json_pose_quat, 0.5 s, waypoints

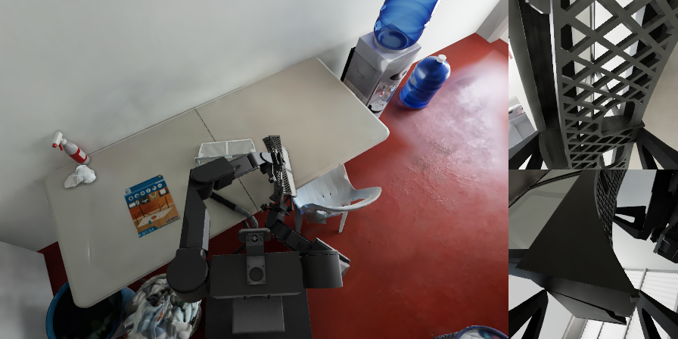R 393 -160 129, 91 -41 8, 17 53 83, 79. L 554 -138 107, 19 -61 -77, -7 77 -63, 77. Camera -113 2 1361, 46 -1 -89, -5 -100 -1
{"right": {"position": [0.393, -0.160, 0.129], "rotation": [0.706, 0.439, 0.518, 0.201], "gripper": 0.079}, "left": {"position": [0.554, -0.138, 0.107], "rotation": [0.079, -0.066, 0.938, -0.330], "gripper": 0.077}}

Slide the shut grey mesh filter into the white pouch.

{"right": {"position": [0.353, -0.159, 0.132], "rotation": [0.675, 0.467, 0.523, 0.230], "gripper": 0.080}, "left": {"position": [0.555, -0.136, 0.109], "rotation": [0.080, -0.068, 0.938, -0.332], "gripper": 0.036}}
